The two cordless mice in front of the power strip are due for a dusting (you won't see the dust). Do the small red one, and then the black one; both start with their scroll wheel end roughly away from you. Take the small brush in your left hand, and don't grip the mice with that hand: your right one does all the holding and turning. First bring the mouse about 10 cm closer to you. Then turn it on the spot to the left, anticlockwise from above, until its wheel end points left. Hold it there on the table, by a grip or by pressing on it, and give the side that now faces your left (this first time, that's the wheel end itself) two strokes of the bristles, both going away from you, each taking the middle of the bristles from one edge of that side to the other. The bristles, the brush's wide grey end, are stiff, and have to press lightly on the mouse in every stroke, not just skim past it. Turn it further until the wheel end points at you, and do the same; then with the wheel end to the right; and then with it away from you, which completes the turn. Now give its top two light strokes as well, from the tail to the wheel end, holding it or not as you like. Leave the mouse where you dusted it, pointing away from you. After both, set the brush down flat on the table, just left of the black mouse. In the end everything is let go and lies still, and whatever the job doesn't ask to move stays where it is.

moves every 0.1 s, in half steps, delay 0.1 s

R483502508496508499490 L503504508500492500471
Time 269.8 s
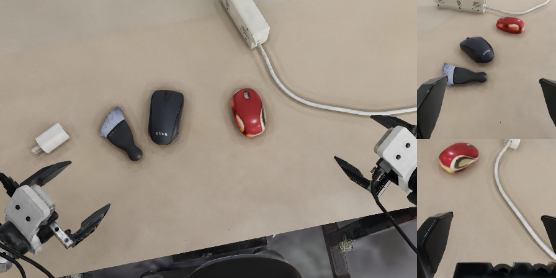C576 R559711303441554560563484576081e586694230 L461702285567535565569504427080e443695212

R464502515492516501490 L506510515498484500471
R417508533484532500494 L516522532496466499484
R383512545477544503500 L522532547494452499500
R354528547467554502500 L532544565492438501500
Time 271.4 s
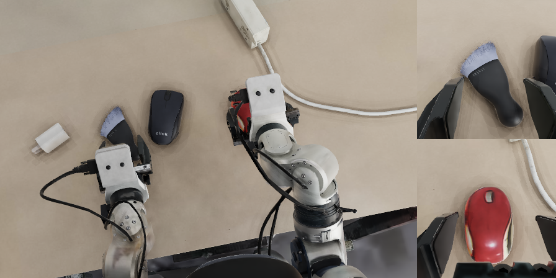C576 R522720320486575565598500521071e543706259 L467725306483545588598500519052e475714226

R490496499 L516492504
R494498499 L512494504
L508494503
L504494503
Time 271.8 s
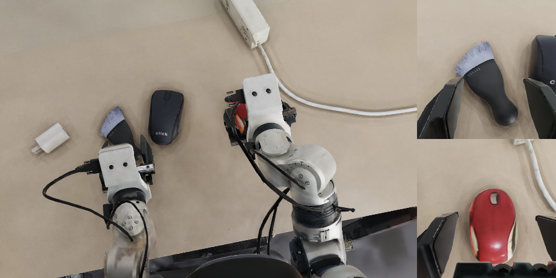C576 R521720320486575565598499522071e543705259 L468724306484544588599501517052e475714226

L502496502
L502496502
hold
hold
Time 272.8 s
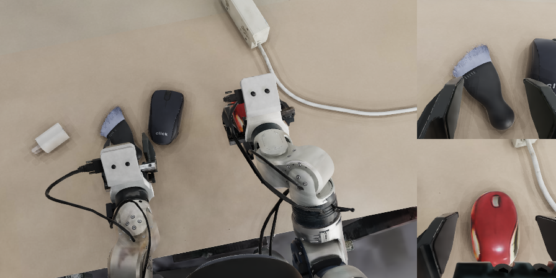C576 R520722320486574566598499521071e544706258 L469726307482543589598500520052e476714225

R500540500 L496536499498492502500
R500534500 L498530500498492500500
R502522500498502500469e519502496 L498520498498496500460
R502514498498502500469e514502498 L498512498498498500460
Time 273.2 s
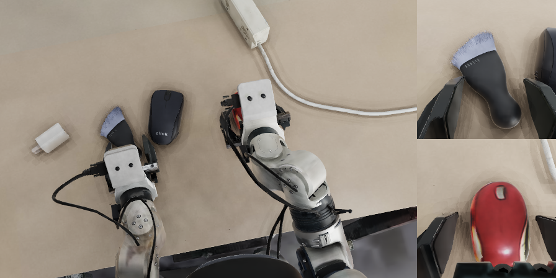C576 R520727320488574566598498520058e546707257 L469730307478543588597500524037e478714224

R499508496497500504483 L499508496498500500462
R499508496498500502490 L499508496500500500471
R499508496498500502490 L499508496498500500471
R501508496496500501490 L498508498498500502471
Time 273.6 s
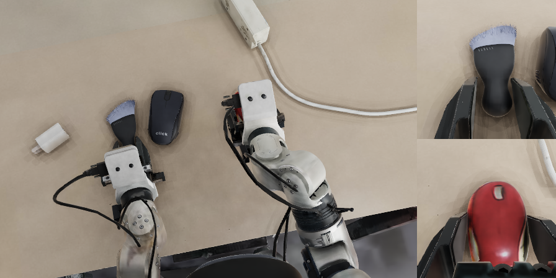C576 R520727321488573567598498519051e548707257 L468730307478542588597499524029e478714224

R501508496 L501508496
R499508494 L501506496
R499508494 L500506498
R501506496 L500506498
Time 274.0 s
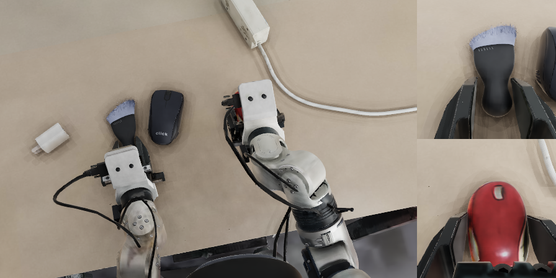C576 R520727321488573567598499519051e548707257 L468730307478542588597500524029e478714224

R501506496 L500506498
R501506496 L500506498
R501506496 L500506498
R501506496 L500504498
R501506496 L500504498
R501504496 L500504498
R501506496
R501506496
R501504496
R501504496
R501504496
R501504496
R501506496
R501504496
R502504486498498500490 L499492494498504500490
R505502474498494500490 L495482491498508500490
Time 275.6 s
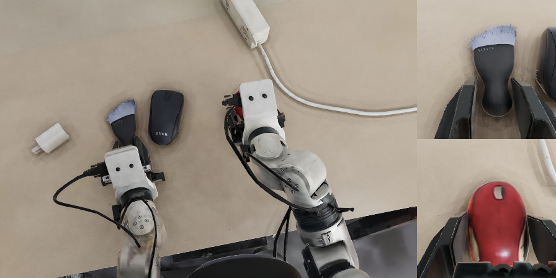C576 R521727320487574567598500519051e548708255 L468730307478543588597501524029e477714224

R512500441498490498490 L495458479496520501490
R516498413498486498490 L496436473498528502490
R522498396501484496490 L510420467498550502490
R521498392501482496490e543518423 L526416469498566502490
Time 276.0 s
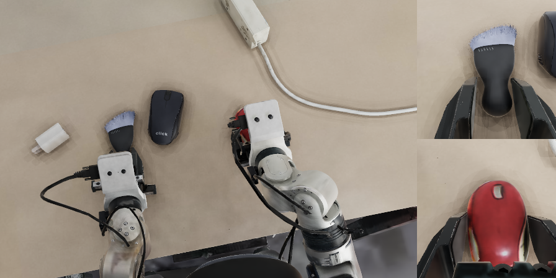C576 R523727308482574564597501526051e551710248 L468726301493551586600504506029e468712225

R515496417503486496490e544508441 L541430463493586505490
R506494440502488498490 L554444459487600504490
R498494469502476500490 L562456460485608504490
R496494487502462500490 L572462463484610502490
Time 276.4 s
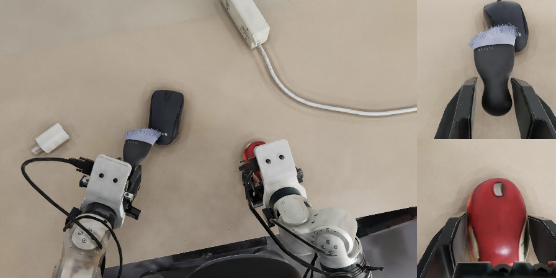C576 R525728295477575562594499535051e561709241 L474718293536563569586507450029e450702229

R496494497502432502490e630434540 L573472469484610500490e416388541
R494494499501408504490e647396550 L574480474484612500490e449402562
R492496499501386504490 L563490480484612500490
R486496500501376506490 L552498485483612504490
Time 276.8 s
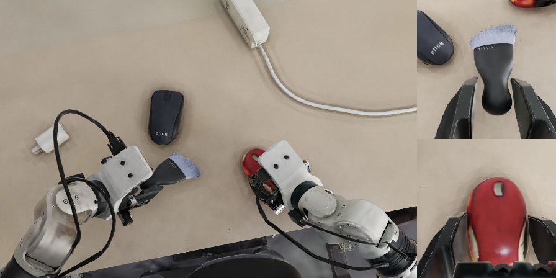C576 R525728294449576541563501577051e578698248 L487716288567570522535496407028e438687239

R490496499503376506490 L525504491489592507490
R496498499505380505490 L511504495491574507490
R504500501508406503490 L512506504499542504490
R509500505510432499490 L522504515506522501490
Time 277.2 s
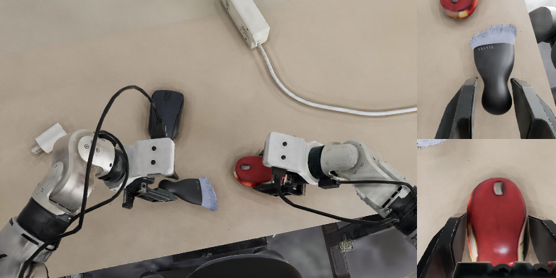C576 R523728293432573494498505600051e583687257 L492719285566573482491484402028e442684252

R509504509510466499490 L540512519508512497490
R507510511510486499490 L555514528511512495490e530502534
R507508511508498497490 L549510529513508496490e526498532
R504506513506502497490 L539506523511506495490
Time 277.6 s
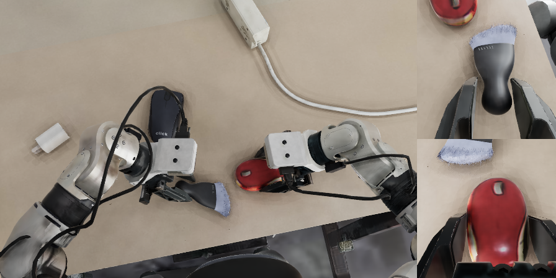C576 R523728292432572484481503598051e580687260 L499726286564574478486483402028e447686256

R502506512506502497490 L528492518509506493490
R504504513506502497490 L515486520511504493490
R504504513506502497490 L506484519511500495490
R502504512506504497490 L506484517511500495490
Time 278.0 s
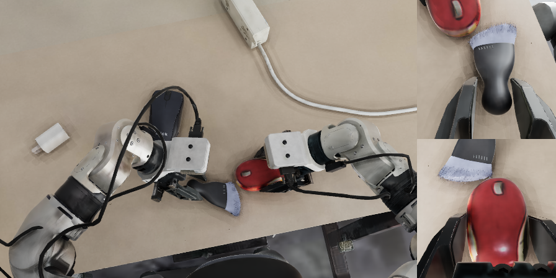C576 R523728292432571484480503598051e580687260 L501727286564573476483482403028e449686258

R502504512506504497490 L506482517511500495490
R504504513506504497490 L506482517511500495490
R504506515506504497490 L506484515509502495490
R504506515506504497490 L505484511507502495490
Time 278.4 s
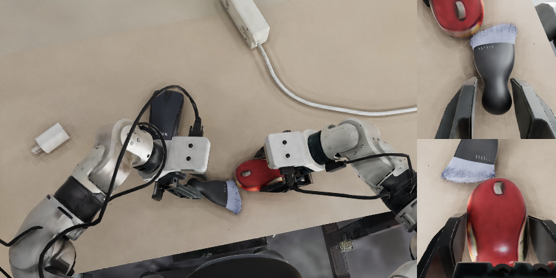C576 R523728292432571484480503598051e580687260 L502726287565573478484485402028e449686259

R504504513506504497490 L503488508504502497490
R504504513506504497490 L501492504
R502504512506504497490 L500496502
R504506513506504497490
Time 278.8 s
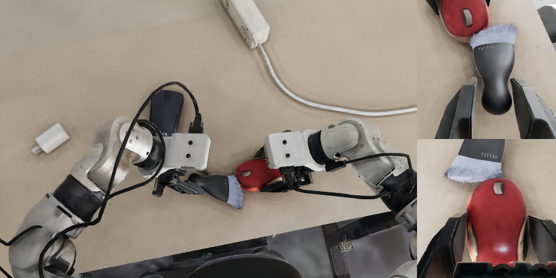C576 R523728292432571484480503598051e580687260 L502725288566573479483487402028e449685259

R504506513506504497490
R504504515506504497490
R504504513506504497490 L499500490
R502504512506504497490 L498498482502502502490
R502504512506504497490 L510500483
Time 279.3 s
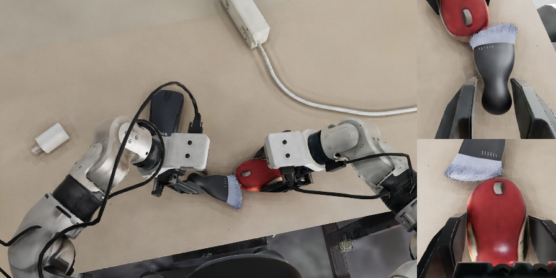C576 R523728292432571484480503598051e580687260 L502724288565573480483488402028e449685259

R504506513506504497490 L521502491
R504506515506504497490 L518504500
R504504515506504497490 L511504508500498502490
R504504513506504497490 L499504522500494502490
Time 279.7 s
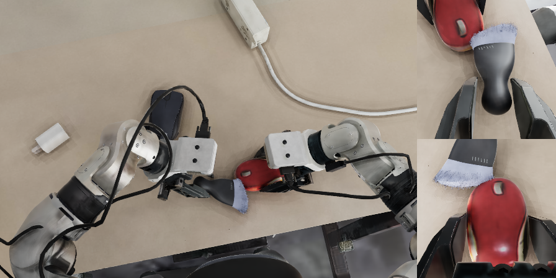C576 R523728292432571484480503598051e580687260 L505724287565573479482488402028e449685259

R502504512508504497490 L490504531502492502490
R502504512506504497490 L485504538502492502490
R504506513506504497490 L486502543504492503490
R504506513506504497490 L490502545506490501490
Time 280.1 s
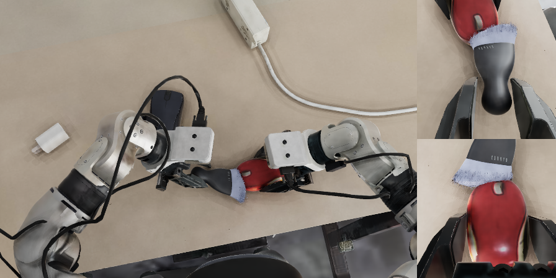C576 R523728292432571484480503598051e580687260 L503724292565573481485487402028e451685261

R504506515506504497490 L491504549506488501490
R504504513506504497490 L495504550506488501490
R504504513506504497490 L495500552508490501490
R502504512506504497490 L485492534508494499490e501482510
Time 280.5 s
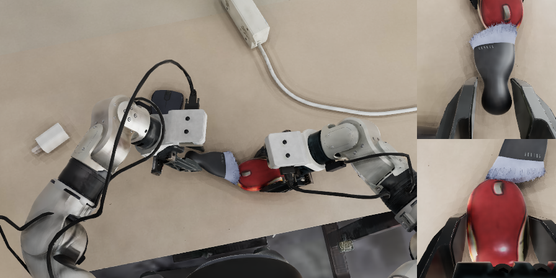C576 R523728292432571484480503598051e580687260 L501725301565575488492491401028e452683263

R504506513506506497490 L475482509
R504506513506506497490 L479482461496506499490
R504506513506504497490 L496484425492512497490
R504506513506504497490 L525506404488518496490
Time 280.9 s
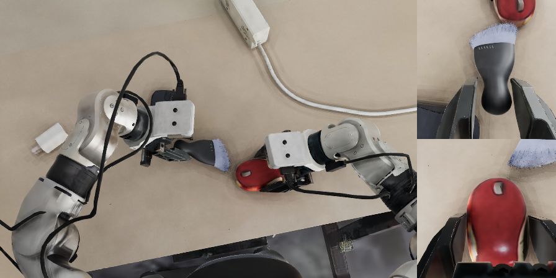C576 R523728292432571484480503598051e580687260 L496722298564576488491492401028e450681262

R504506513506504497490 L547524407491520495490
R504504513506504497490 L548520442494514497490
R504504513506504497490 L538510473496506499490
R504506513506504497490 L525504495
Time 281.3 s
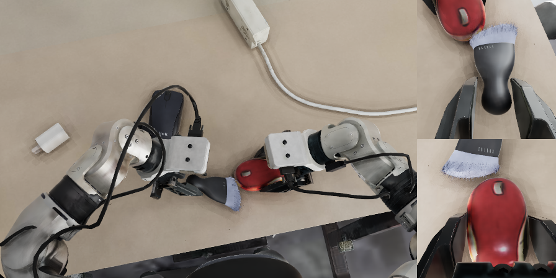C576 R523728292432571484480503598051e580687260 L503724287564574480482489402028e448683259

R504506513506504497490 L515502506
R504506513506504497490 L500502518498494500490
R504504513506504497490 L488504531500492500490
R504504513506504497490 L487502539502492500490
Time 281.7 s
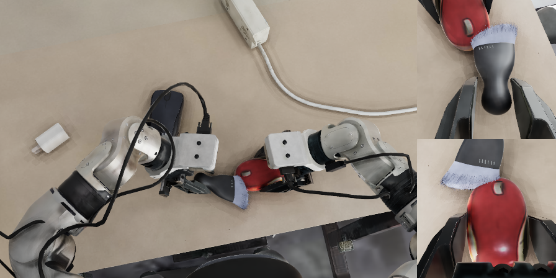C576 R523728292432571484480503598051e580687260 L504724289564574480484488402028e450683261

R502504512506504497490 L488500545504490501490
R504506513506504497490 L490500547506490501490
R504506513506504497490 L491502551508488501490
R504506513506504497490 L493502552508488501490
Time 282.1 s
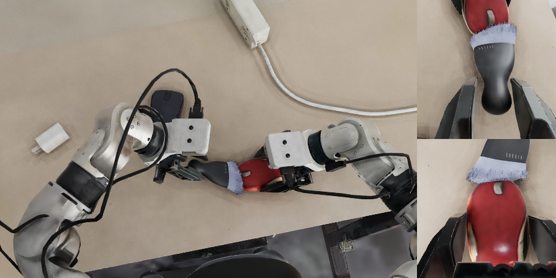C576 R523728292432571484480503598051e580687260 L501724296565574483488488401028e452683263

R504504513506504497490 L497500552508490499490
R502504512506504497490 L487490535506494499490
R504504513506504497490 L474482511
R504502513506504497523 L464476467
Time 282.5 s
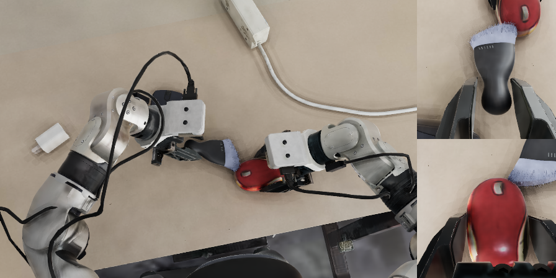C576 R523728292432571484480503598051e580687260 L498723302565575489493492401028e452681263

R504498513506504497523 L470472435498504498490
R502490512509502491515 L479478416497510496490
R503492510511502481500 L487488418495512495490
R503494508513500463500 L490496440497510496490e468486465
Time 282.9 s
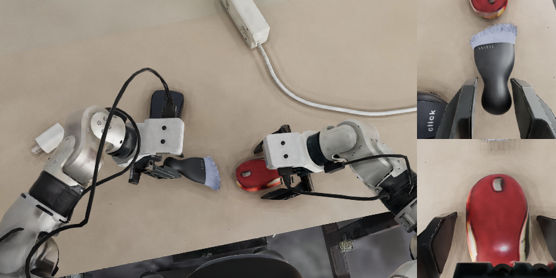C576 R524729293436575485482504598073e579686262 L492720291564576487490491401028e444679257

R501494506517498452500 L493498459496506497490e479486477
R503494504518496442500 L501500476496504497490
R503496504519496436500 L504500486
R503496504519496436500 L503504492
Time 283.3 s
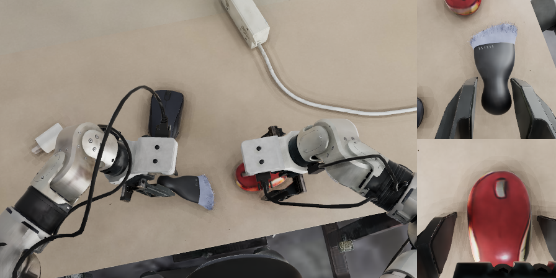C576 R523729292464593490480503598073e575682268 L491719287564575485487491401028e440678253

R507498505516498438500 L501504494
R511498508514500453500 L501504494
R509498509513502465500 L501504494
R507496511510502483500 L501504494
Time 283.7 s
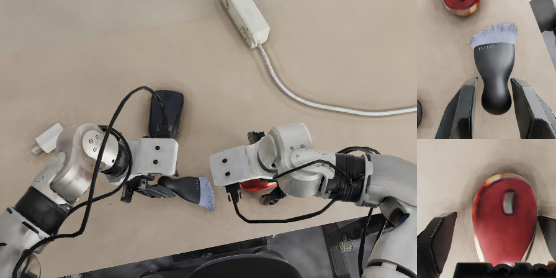C576 R524730291495600494479505598073e566678275 L491720286564575484487490401028e440678253

R500492512509500493500 L501502496
R500492514508500501500
R498492514508498501500
R496492514508498503500
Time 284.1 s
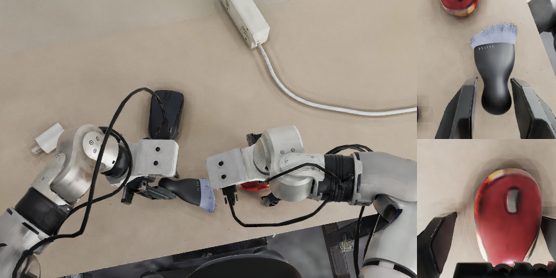C576 R524730291499600495480505598073e564677277 L491720286565575484487490401028e440678253

R496492514508498503500
R494492511506498503500
R495492509
R495494505
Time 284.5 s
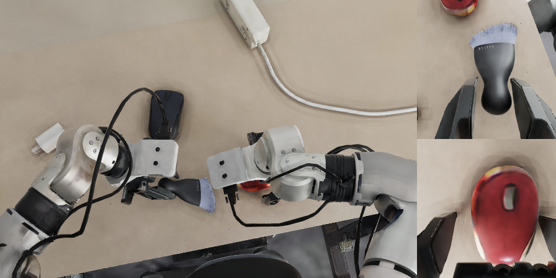C576 R524730291499600497479503598073e565677276 L491720286565575484487490401028e440678253

R497494506
R497496504
R500498502
R500498502
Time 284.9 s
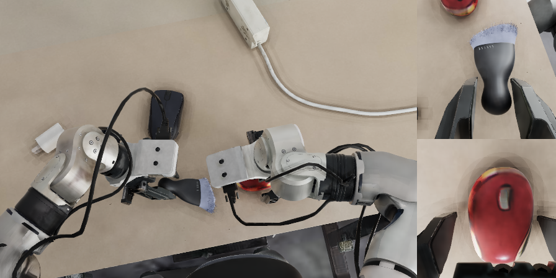C576 R524729292498600498479502598073e565677277 L491720286565575484488489401028e440678253

R500500500
R498500502500504500467
R496500501502508498467
R496500499500508498480
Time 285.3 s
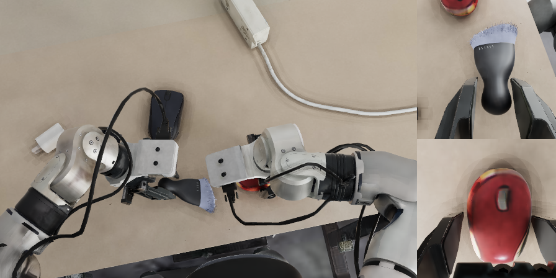C576 R523729292498600498480501598051e564677277 L491720286565575484488489401028e440678253

R498500500500504500489
R500500500500488500489
R500500500500474500489
R502500498500444500490
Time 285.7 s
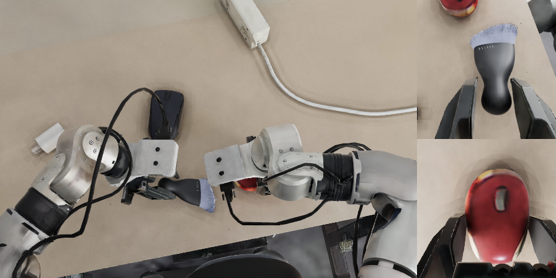C576 R523729293498600499476500597051e565676277 L491720286565575484488489401028e440678253

R502500498498420500490
R504500499498396498490
R504504497498382498490
R506504499498376498490
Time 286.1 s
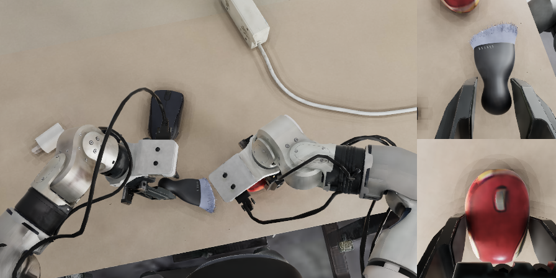C576 R523728293498600498429499570051e566672277 L491720286565575484488489401028e440678253

R508504499498374498490
R510504499499384496490
R511506495497394496490
R508506497496422497490
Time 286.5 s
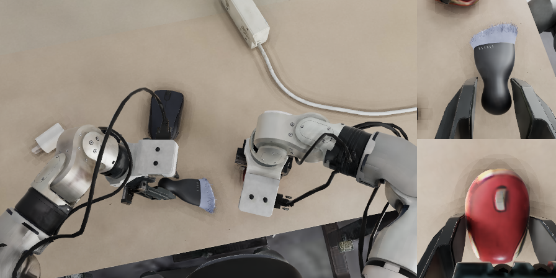C576 R524728293500600498400500506051e565670278 L491720286565575484488489401028e440678253

R508504497496444497490
R506506497498472498490
R504506497498488500490
R502504498498498500518
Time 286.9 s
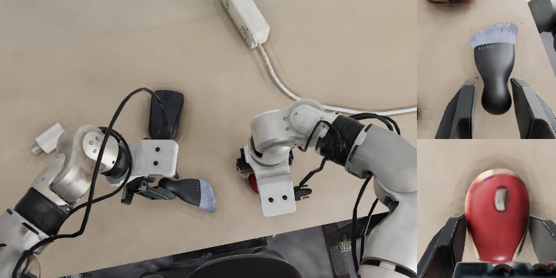C576 R525729293501600498402500481051e562670279 L491720286565575484488489401028e440678253

R503504496498500500518
R501504496498502500512
R501504496
R501504496
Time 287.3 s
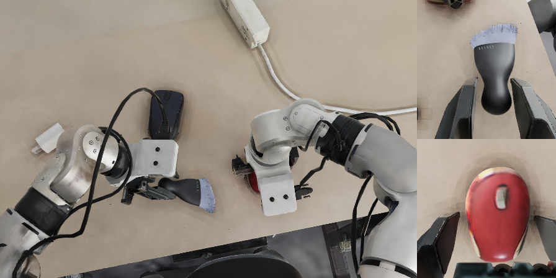C576 R525729293501600498402501481068e562670279 L491720286565575484488489401028e440678253

R503504496
R503502496
R500478498
R500454498
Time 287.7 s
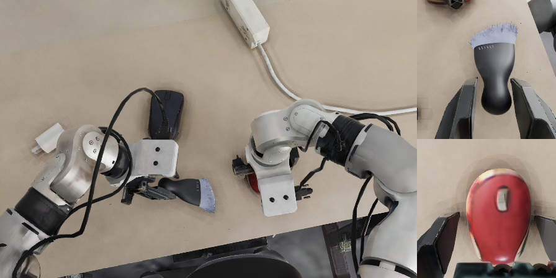C576 R526729293502600498402501482068e562669279 L491720286565575484488489401028e440678253

R495448505506500503500
R490458513513500506500 Le498490502
R490478511511500506460 Le498490502
R493492507506498503460
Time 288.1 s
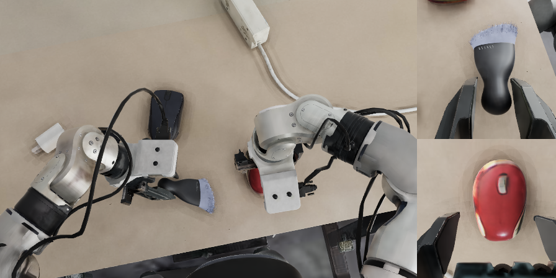C576 R525722294500600502402500483054e564666279 L491720285564575484488489401028e440678253

R495502505504498501466 L518502500500502498490
R497506506502500500485 L534506501498504500490
R497508504502500500495 L559514500496506501490
R498510502 L573518498496508503490
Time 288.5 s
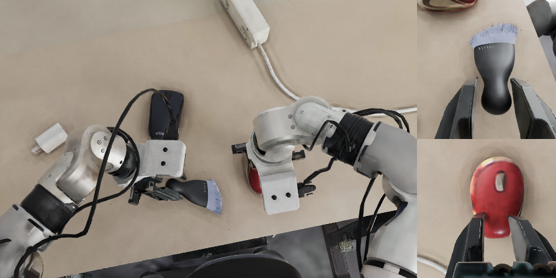C576 R525723294500600503402501482020e564666279 L497721285565573481485488402028e443679256

R498514502 L565520499497508504490
R498518502 L548518500499504506490
R498516502 L522512503
R500516502 L505506505
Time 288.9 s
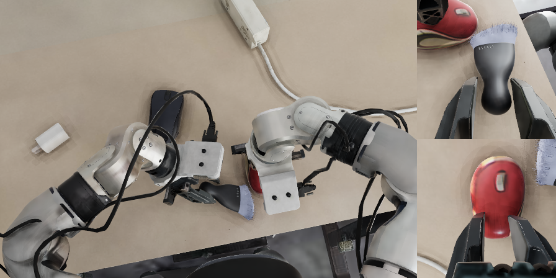C576 R525723294501600504402501479020e563666279 L508723284565573477481486403028e448681261

R500516500 L497502504
R498516500 L497502504
R498516500 L497500504
R498516500 L497500504
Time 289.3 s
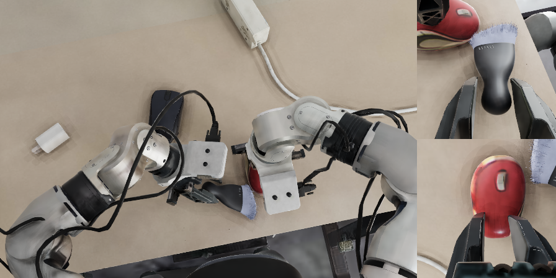C576 R525723295501600504402501479020e563666279 L507724284564573477482485403028e449681261

R498516500
R500516500
R500516500
R498516500
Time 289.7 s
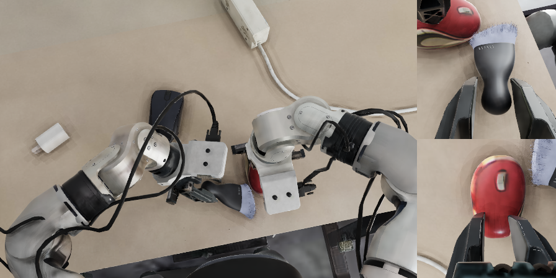C576 R525723295501600504402501479020e563666279 L507724285563574478482486403028e450681262

R498516500
R498516500
R500516500
R500516500 L512500502
R498516500 L522500505498502500490
R498516500 L521502509
R498516500 L510504513498496502490
R500516500 L494502527500492502490
